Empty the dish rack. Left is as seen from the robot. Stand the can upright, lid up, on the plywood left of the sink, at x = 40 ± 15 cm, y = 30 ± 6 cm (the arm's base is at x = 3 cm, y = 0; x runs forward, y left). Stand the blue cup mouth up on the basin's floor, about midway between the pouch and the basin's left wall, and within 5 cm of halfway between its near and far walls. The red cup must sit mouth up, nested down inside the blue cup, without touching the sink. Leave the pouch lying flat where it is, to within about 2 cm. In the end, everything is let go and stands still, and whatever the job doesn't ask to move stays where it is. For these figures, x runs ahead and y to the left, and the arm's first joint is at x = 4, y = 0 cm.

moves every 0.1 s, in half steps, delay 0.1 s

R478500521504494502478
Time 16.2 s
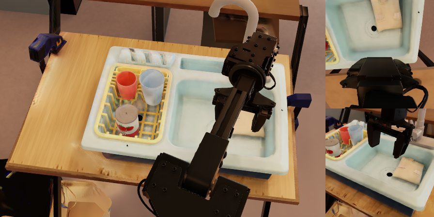C555 R532648348492599488404495527052

R464506539504488502478
R469506530502490501488
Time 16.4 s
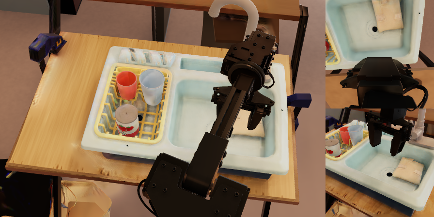C555 R530648350492599489403495525037

R467508531502490501500
R458510541504488502500
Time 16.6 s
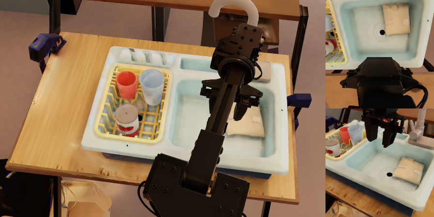C555 R526647353492599491402494521030

R456510546504486502500
R453512547504486502500
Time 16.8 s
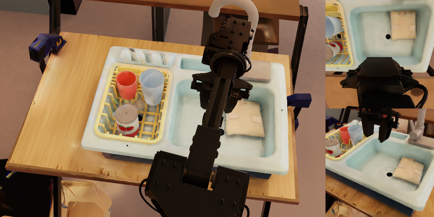C555 R521646357491599493402493517030

R452512551506486502500
R454512546504486502500
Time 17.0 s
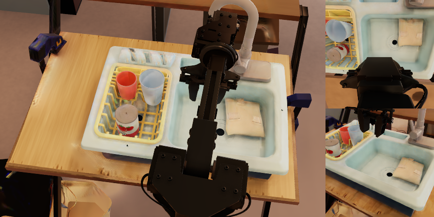C555 R516646362491599495401491511030

R457516544504486502500
R463520541502488501500
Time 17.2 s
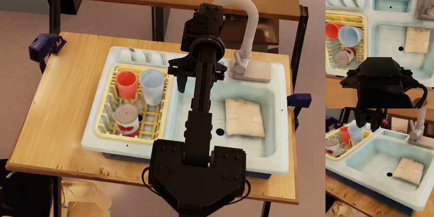C555 R512646366490599497401490506030

R468522534500492500500
R475520528500494500500
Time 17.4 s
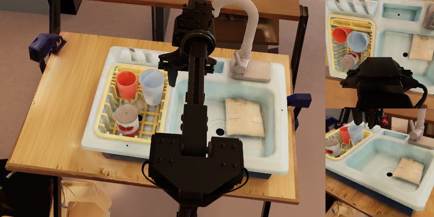C555 R508647370490599499401490502030

R486516518
R491518516498498499500
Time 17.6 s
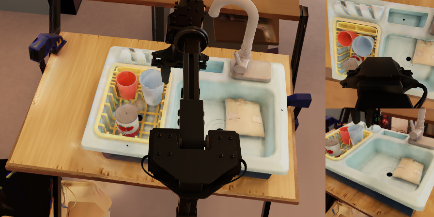C555 R505648373489599499401489499030

R494518515
R494520515
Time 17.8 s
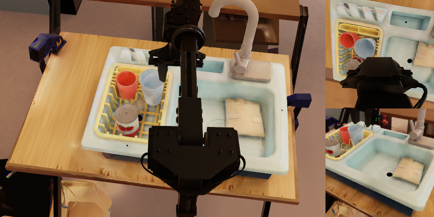C555 R504648374489599500401489498030

R494520513
R495518511
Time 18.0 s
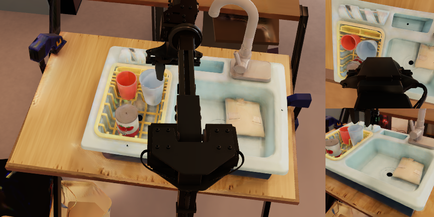C555 R502649375489599500401489498030

R495518511498500499500
R494518513
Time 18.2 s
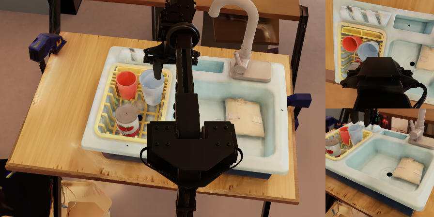C555 R501649376489599500401489498030

R499516508
R505516504
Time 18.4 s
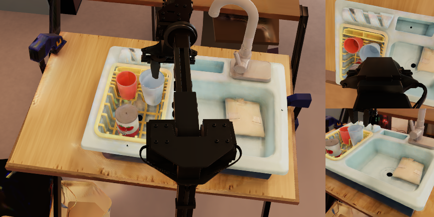C555 R500649377489599500401489497030

R505512504
R506512502
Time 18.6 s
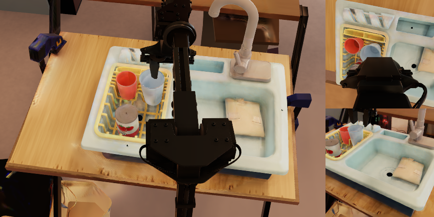C555 R500650377489599500401489497030

R507512503
R508514501
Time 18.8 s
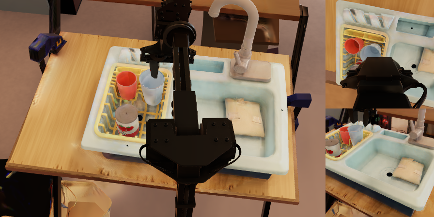C555 R500650377489599500401489497030

R506512501
R506506501
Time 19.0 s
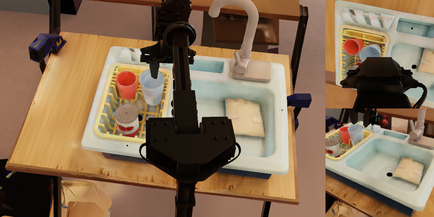C555 R500650378489599500401489497030

R504504500
hold
